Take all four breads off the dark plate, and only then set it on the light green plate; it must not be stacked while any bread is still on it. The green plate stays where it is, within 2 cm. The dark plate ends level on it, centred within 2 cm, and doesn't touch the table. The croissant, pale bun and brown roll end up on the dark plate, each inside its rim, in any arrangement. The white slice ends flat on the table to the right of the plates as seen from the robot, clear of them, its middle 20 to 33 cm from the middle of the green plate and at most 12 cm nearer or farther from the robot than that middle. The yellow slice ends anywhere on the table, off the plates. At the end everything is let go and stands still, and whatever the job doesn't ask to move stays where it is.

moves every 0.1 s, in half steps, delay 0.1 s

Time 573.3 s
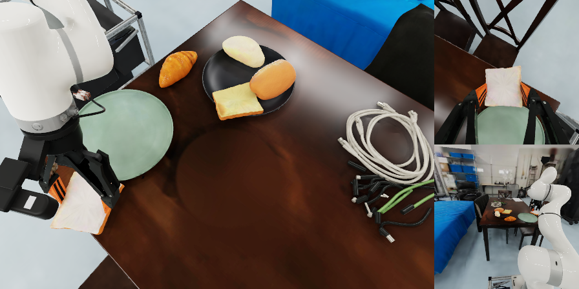C563 R429651287494594467402501521098

R497530483
R503512491499500499523
R500504494499500499523
R499500499500500500519
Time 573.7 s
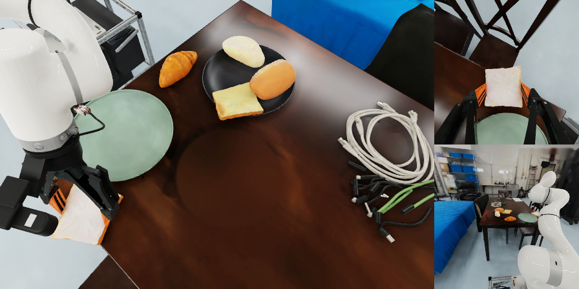C563 R427656284494594467402501521108

hold
hold
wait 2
R509480511500496500500
R516458524499492501500
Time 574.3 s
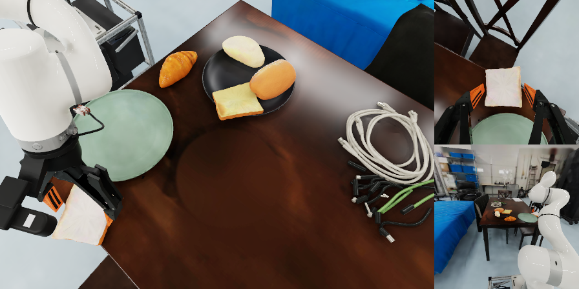C563 R427656284494594467402501521120

R547452549499470504500
R572462570500450506500
R589474586497438506500
R595478592497430506500
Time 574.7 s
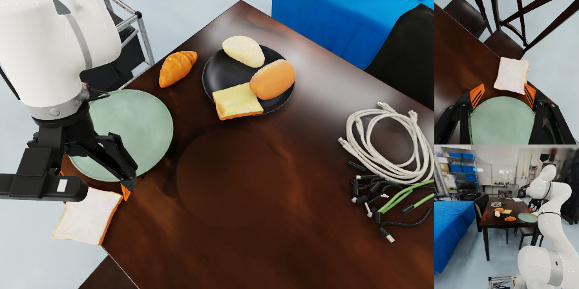C563 R438648294500594465400498494120

R599484599497428506494
R599484593495430506494
R599484596495430506493
R598484595494430503500
